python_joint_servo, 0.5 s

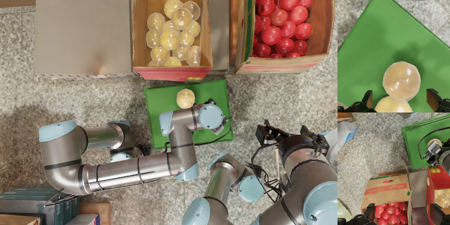R joints 59 -114 48 -49 -77 -28, 261 -226 514, 46 -1 -89, 0 100 -1, 88. L joints 20 -101 102 -85 -83 -124, 288 -8 106, 8 13 -99, -81 59 1, 87. Camera 212 4 1205, 5 10 -99, 16 -98 -9
right.servo_j([1.027, -1.987, 0.844, -0.849, -1.343, -0.492])
right.gripper.move(0.088)
left.servo_j([0.348, -1.771, 1.772, -1.482, -1.443, -2.163])
left.gripper.move(0.087)

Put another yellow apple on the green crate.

left.servo_j([0.423, -1.786, 1.698, -1.453, -1.464, -2.243])
